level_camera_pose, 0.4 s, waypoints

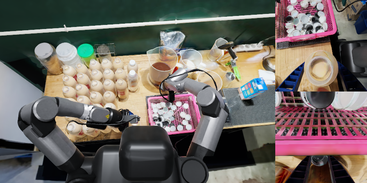R 207 1096 475, -2 98 19, -99 0 -11, 36. L -19 977 197, 61 80 -1, -2 0 -100, 70. Camera 1144, 0 92 38, 100 0 0
R552774369498598519401500489036 L495744299561580499498500400070

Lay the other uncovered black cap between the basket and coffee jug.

R552781369498598518401500490000 L495744299561580499498500400030
